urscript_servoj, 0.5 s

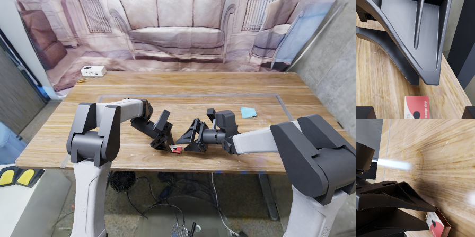R joints 18 114 56 23 -44 47, 366 20 65, 34 85 -41, 13 -47 -87, 66. L joints -9 134 98 -65 57 105, 389 71 19, -22 -82 -53, -96 28 -4, 32. Camera -14 25 626, 69 2 -73, 2 -100 -1
servoj([0.3207, 1.9824, 0.9767, 0.3960, -0.7712, 0.8191]) # right
rq_move(27) # right
servoj([-0.1502, 2.3308, 1.7088, -1.1274, 1.0014, 1.8261]) # left
rq_move(146) # left

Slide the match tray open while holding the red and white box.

servoj([0.3026, 1.9355, 0.9371, 0.4034, -0.7906, 0.3548]) # right
servoj([-0.1548, 2.3257, 1.7003, -1.1199, 0.9882, 1.8082]) # left
rq_move(156) # left
